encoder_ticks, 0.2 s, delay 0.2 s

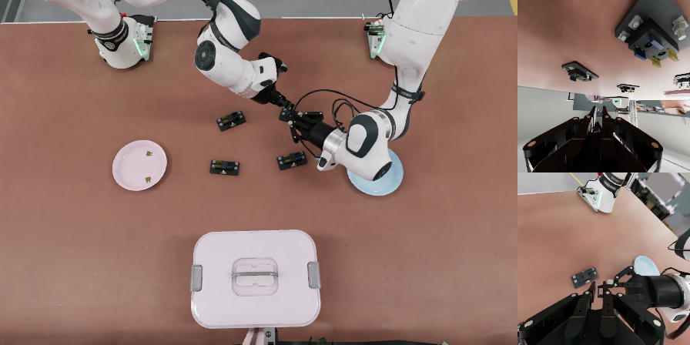R joints 21 29 41 -119 38 168 -120, 315 95 146, -12 60 -79, 68 63 37, 18. L joints -33 36 7 -112 -64 95 -31, 336 108 104, -67 -64 -37, 70 -72 -3, 16. Camera 869 28 1034, -35 -3 -94, -1 100 -2
2289,2380,2516,696,2478,3954,682,18,1676,2463,2126,775,1320,3133,1695,16

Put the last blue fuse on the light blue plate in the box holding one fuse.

2289,2380,2516,696,2478,3954,682,18,1675,2451,2130,768,1332,3129,1689,0
